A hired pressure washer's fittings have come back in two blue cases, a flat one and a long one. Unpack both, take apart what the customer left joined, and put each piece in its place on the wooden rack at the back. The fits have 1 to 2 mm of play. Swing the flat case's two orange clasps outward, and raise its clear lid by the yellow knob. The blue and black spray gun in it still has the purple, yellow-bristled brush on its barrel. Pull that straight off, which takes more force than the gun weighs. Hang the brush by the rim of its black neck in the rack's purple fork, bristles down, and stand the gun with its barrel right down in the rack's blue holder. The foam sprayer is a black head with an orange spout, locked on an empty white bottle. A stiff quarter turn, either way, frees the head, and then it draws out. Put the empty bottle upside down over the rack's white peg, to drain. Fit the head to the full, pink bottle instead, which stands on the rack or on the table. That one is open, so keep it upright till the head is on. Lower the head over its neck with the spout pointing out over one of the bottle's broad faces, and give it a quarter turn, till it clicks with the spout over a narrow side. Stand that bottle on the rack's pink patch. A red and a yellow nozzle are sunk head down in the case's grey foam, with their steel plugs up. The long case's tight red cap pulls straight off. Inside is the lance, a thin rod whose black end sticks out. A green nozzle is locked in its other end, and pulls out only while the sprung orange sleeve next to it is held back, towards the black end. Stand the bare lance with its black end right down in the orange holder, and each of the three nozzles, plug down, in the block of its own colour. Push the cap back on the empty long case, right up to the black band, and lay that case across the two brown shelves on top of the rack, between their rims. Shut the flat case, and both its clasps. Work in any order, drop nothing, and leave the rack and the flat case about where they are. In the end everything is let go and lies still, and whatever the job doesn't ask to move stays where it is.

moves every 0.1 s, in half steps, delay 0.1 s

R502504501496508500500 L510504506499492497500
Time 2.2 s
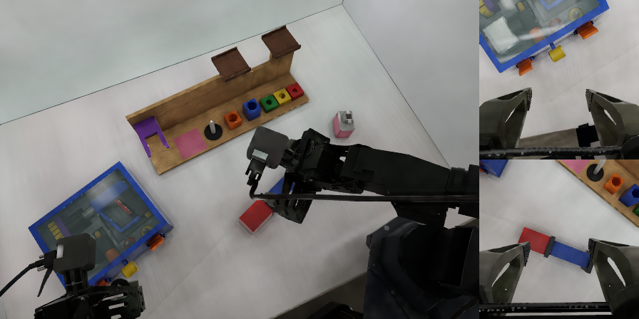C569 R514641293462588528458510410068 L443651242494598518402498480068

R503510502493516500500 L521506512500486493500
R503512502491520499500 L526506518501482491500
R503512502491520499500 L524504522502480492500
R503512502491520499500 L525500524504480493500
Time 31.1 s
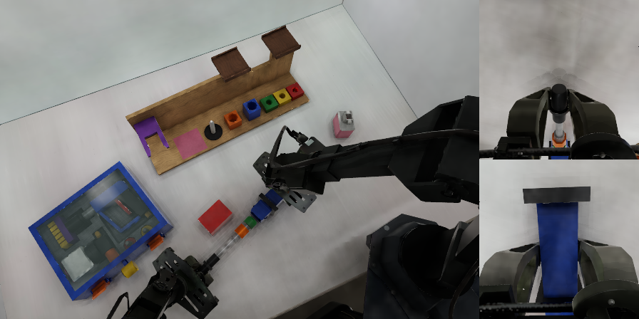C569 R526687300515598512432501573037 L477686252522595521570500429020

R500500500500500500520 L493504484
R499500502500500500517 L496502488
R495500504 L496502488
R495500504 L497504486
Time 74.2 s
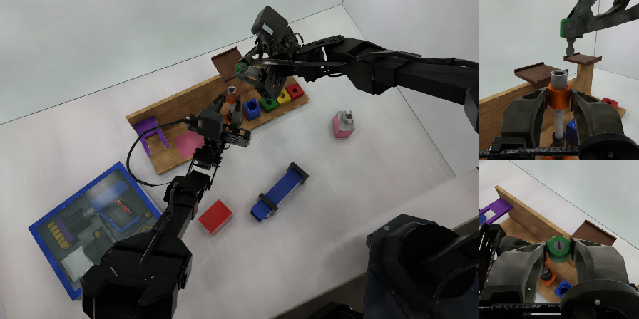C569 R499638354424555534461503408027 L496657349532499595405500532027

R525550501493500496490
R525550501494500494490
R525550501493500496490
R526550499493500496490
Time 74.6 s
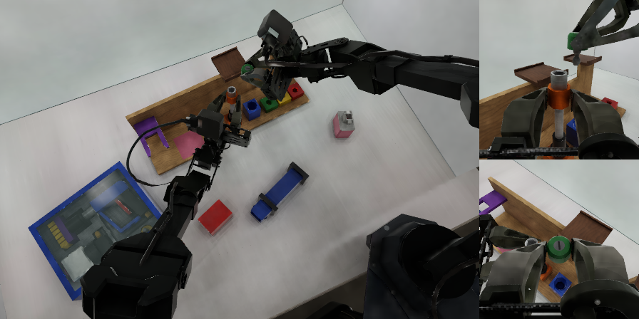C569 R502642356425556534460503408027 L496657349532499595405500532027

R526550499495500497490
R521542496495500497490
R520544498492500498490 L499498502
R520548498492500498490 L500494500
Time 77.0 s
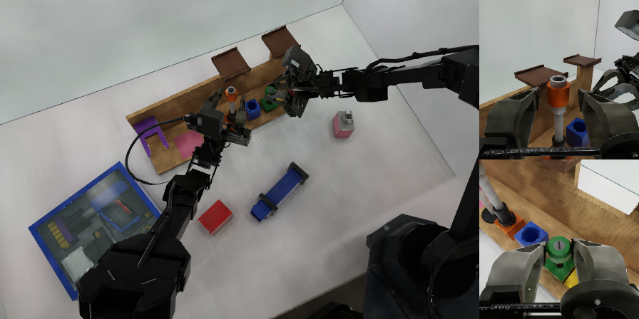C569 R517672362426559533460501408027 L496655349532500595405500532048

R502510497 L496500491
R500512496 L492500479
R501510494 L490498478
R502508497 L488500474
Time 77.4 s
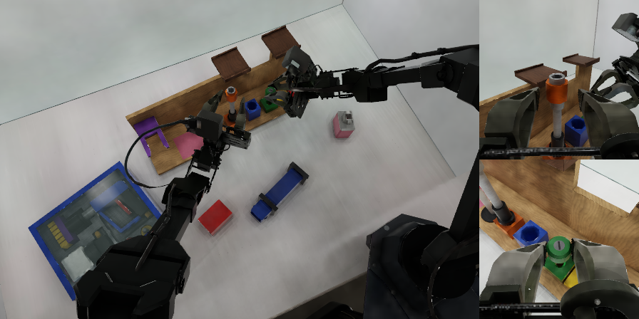C569 R517673362426559533460501408027 L496655347533500595405501533048

R502506497 L484502472
R501504498 L484500476
L486500489
L489502496
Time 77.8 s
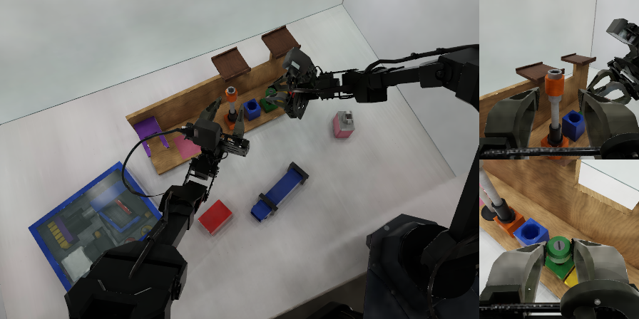C569 R517674362426559532460500408027 L495654342533500594406502533048

L490506489488496493500
L487508483475492483500
L488508477468490476500
L491512472466490475500
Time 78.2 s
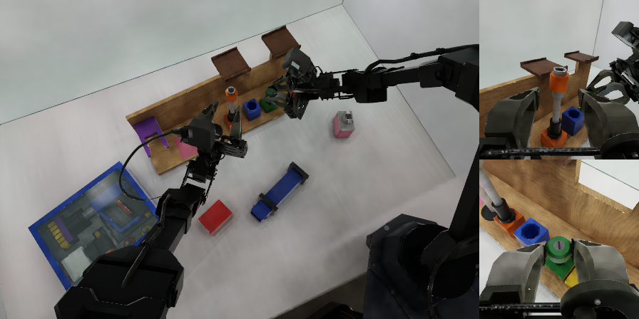C569 R517674362426559532460500408027 L493654340530506595405511529048

L496516467467490473520
L497516466467490473520
L503512476477496484511
L503514476479494485500
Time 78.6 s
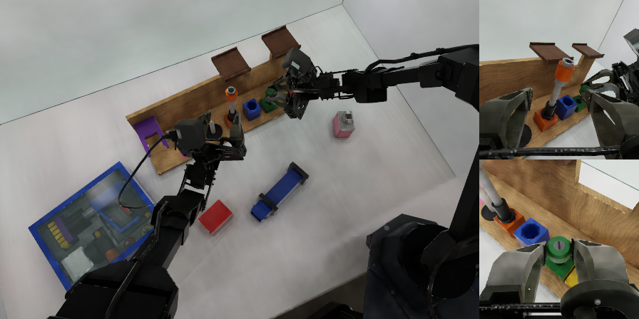C569 R517674362426559532460500408027 L491655335525519595407532518067

L499516471475492483500
L501514475479494485500
L500514472479492485500
L500518469478490482500
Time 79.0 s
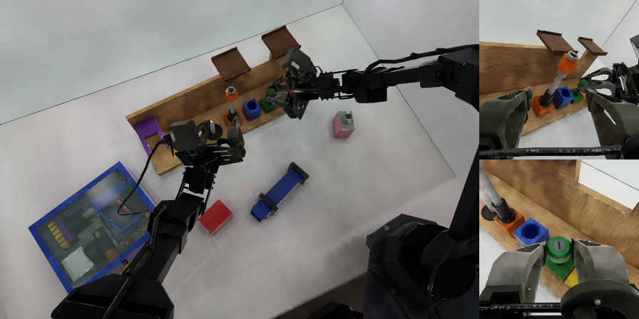C569 R517674362426559532460500408027 L490655331522529593411545507068

L501516470479492485500
L501516470479492485500
L499518467478490482500
L500518469479492485500
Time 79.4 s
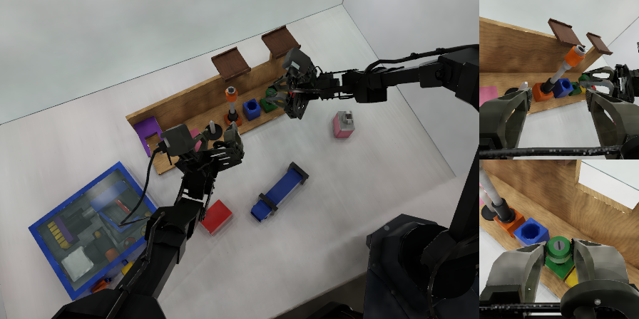C569 R517674362426559532460500408027 L489656327520537591416555497068

L500520469479490485500
L499520467477488484500
L502520466479490485500
L500522465479490485500
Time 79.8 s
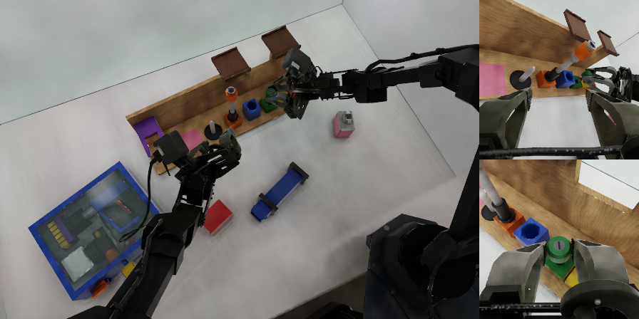C569 R517674362426559532460500408027 L488657322518545588424563483068

L499522467477488484500
L501522468479488485500
L499522467479488485500
L499522462477488484500
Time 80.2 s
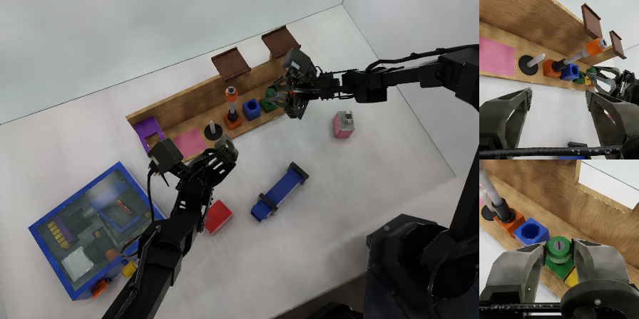C569 R517674362426559532460500408027 L487658316516554583435569468068

L500524465479488485500
L498524464479488485500
L499524462479486485500
L500524465478488487500
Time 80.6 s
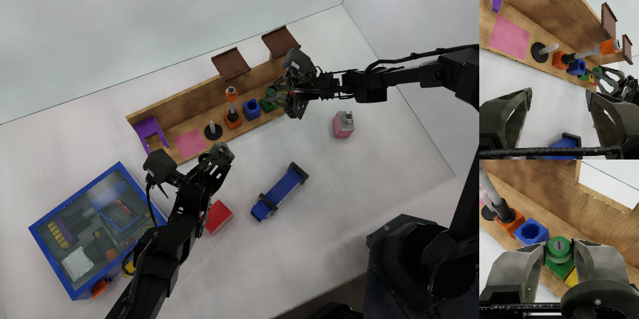C569 R517674362426559532460500408027 L486659312514560579446571456068

L500524465479486485500
L499526462479484485500
L498526464478486487500
L498526464478486487500
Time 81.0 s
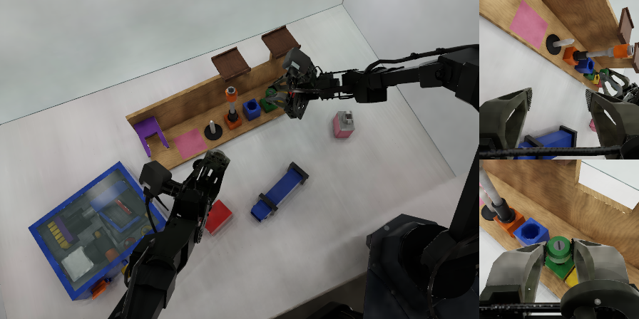C569 R517674362426559532460500408027 L485660307513567573460571443068

L498528461476484486500
L497526466479486488500
L497526466479484488500
L496528463478482487500
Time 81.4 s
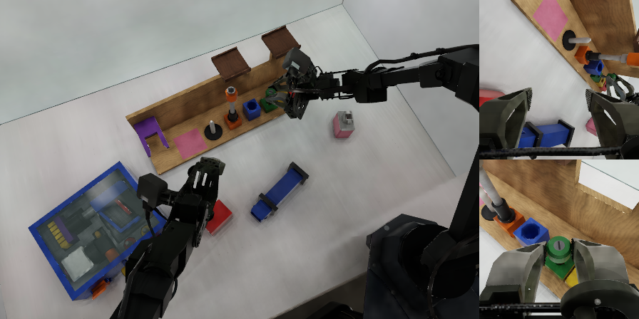C569 R517674362426559532460500408027 L484661302512573567474568431068

L497528466479484488500
L498528464478482487500
L498530461476480486500
L496526467478484489500
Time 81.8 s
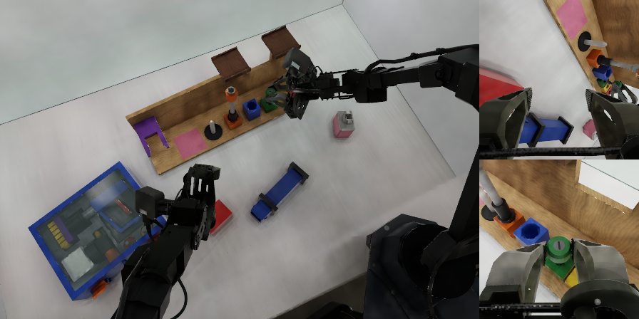C569 R517674362426559532460500408027 L483662297512578561489562422068

L494528466477482488500
L495530462473478486500
L495528469478484489500
L493528468477482491500
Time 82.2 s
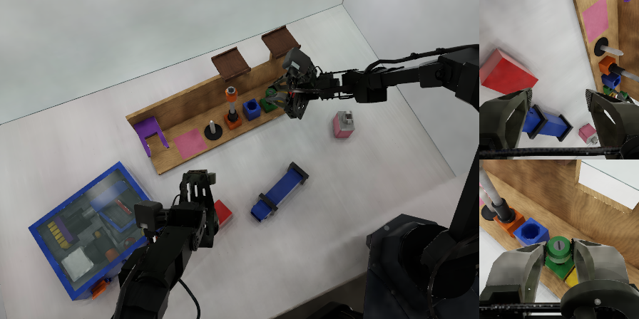C569 R517674362426559532460500408027 L483664292512584553507552415068

L491528469477478488500
L491528472479484492500
L491526476480482490500
L490526473478480489500
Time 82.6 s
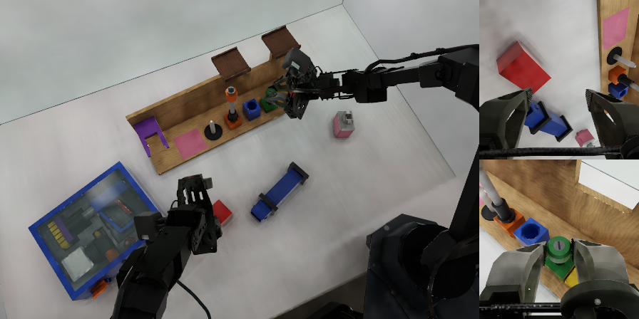C569 R517674362426559532460500408027 L483666288512588546519544412068

L491524476478480489500
L492522479479480492500
L491522483481480493500
L492520486482482491500
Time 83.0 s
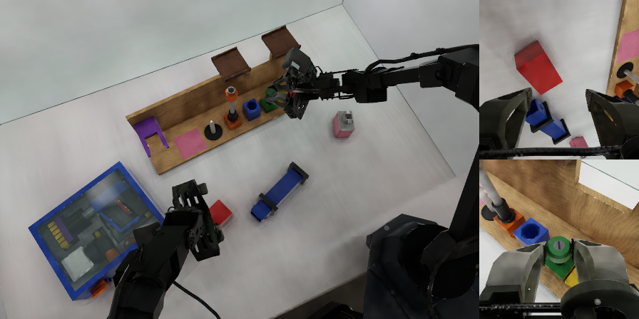C569 R517674362426559532460500408027 L482668284513591539533533412068

L492518490485486494500
L493520491484486495500
L496522491484486495500
L496524488482486494500
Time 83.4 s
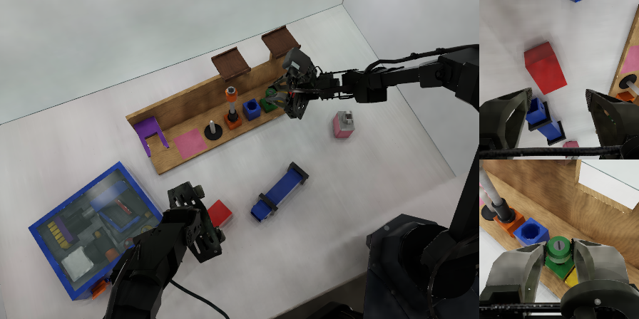C569 R517674362426559532460500408027 L482668282514593533544524414068

L494526490482484494500
L493524491486488496500
L493526491484488495500
L496526491482484494500
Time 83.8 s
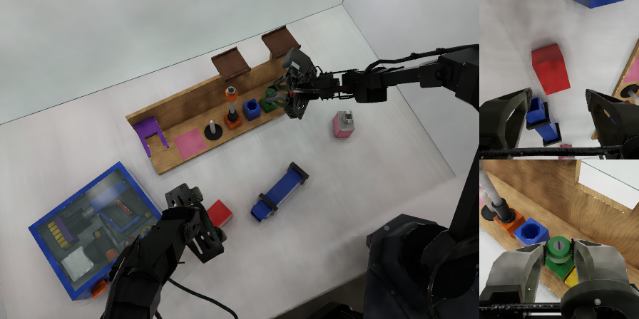C569 R517674362426559532460500408027 L482669281514595529551518416068

L493528489480482495500
L494528490481484496500
L494528490481482493500
L496528491479480492500
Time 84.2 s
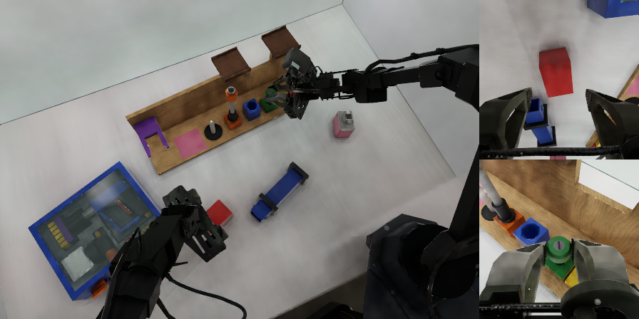C569 R517674362426559532460500408027 L481670279515596524560510421068

L494528490476478493500
L496526491481484496500
L494522494488492497500
L496522495491498499500
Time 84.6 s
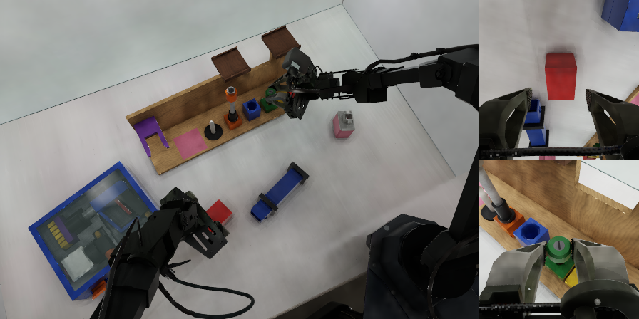C569 R517674362426559532460500408027 L481671278517597518569501427068

L496522495493500500500
L498520496493500500500
L495520497493500500500
L497514498
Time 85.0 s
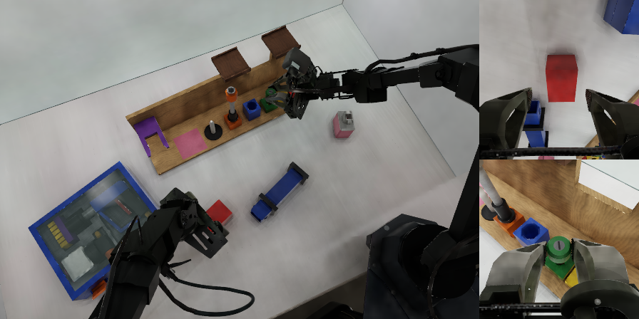C569 R517674362426559532460500408027 L481672278517597516569500428068

L497508498
L498504499
hold
hold
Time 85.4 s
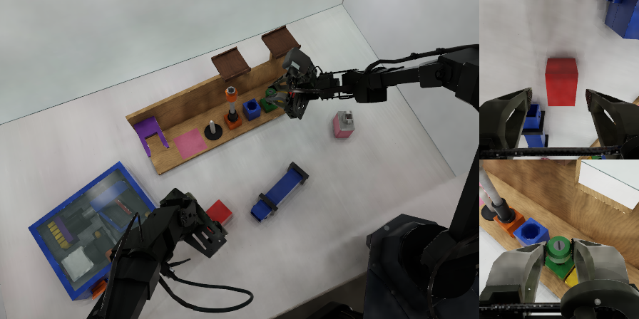C569 R517674362426559532460500408027 L481674278517597514569499428068

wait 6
R501504498
R498506499
R500508500
R500510500
R500510500
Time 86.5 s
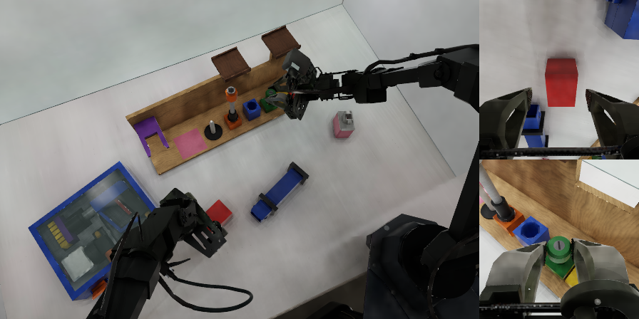C569 R517675362426559532460500408027 L481674278517598514569498428068

R500510500
R499508502
R499508502
R499508502
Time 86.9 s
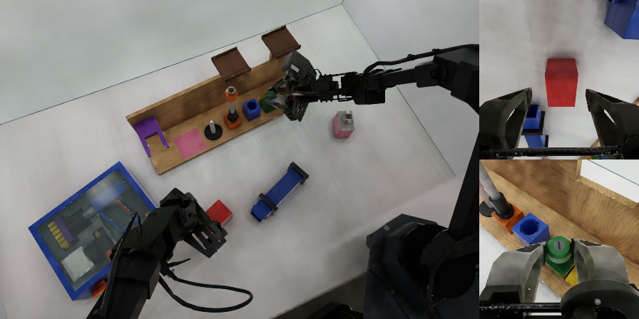C569 R518676361426559532460500408027 L481674278517598514569498428068

R499508502
R500508504
R499510502
R499510502
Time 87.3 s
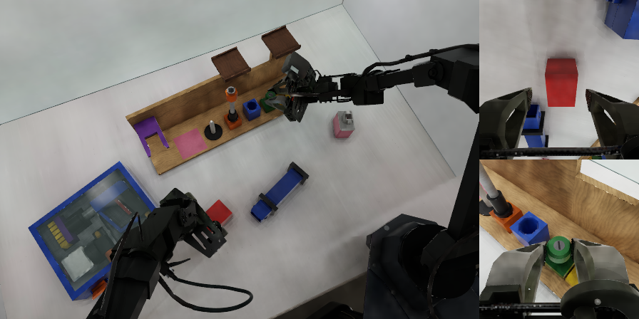C569 R517677362426559532460500408027 L481674278517598514569498428068

R498512499
R500516500
R500518500
R501518498
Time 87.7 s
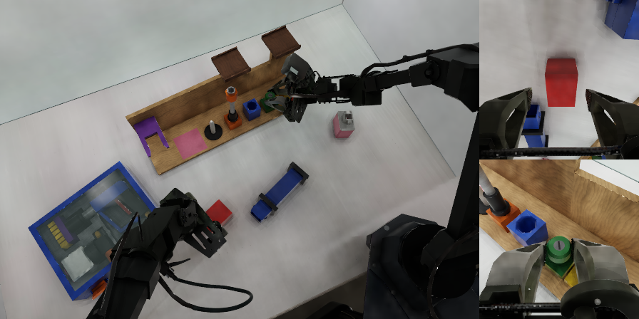C569 R517679362426559533460501408027 L481674278517598514569498428068

R498518499
R500518500
R500516500
R499510502
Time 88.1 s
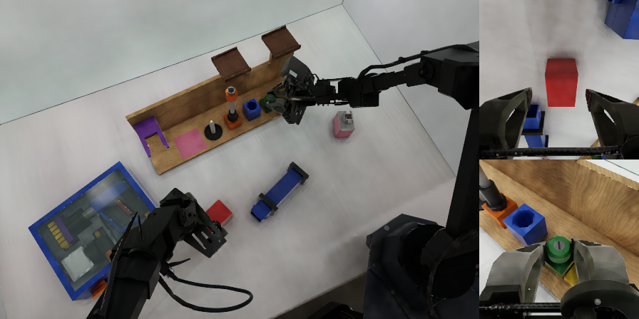C569 R517682362426559532460500408027 L481674278517598514569498428068

R498506499
R500504500
hold
hold
R500504500
R500504500
R501506498
R501504498
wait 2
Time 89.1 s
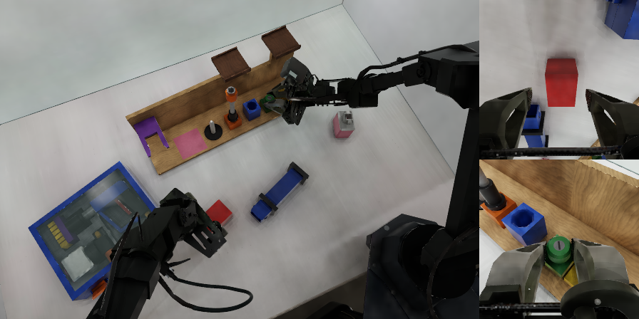C569 R517682362426559532460500408027 L481674278517598514569498428068

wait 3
R501504498498500499514
R501504498498500499512
R500502500500498500510
R499502495
R499504495
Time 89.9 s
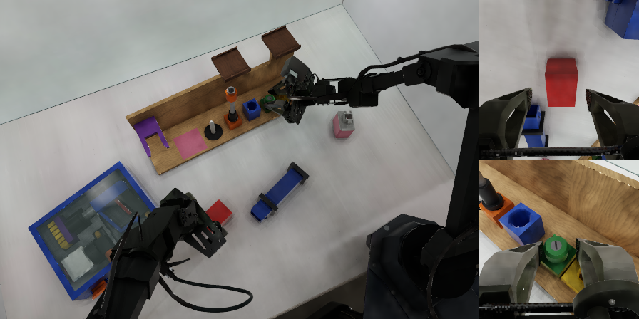C569 R517682363426558533460501408038 L481674278517598514569498428068

R499504495
R501492494
R504478493
R507466492
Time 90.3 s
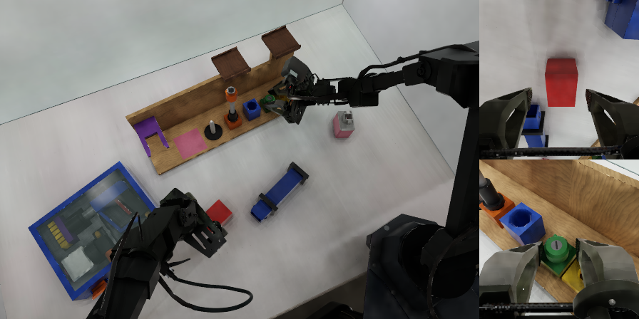C569 R518682363426559532460500408038 L481674278517598514569498428068

R509454496
R507456504
R504464509
R505468503496518500500
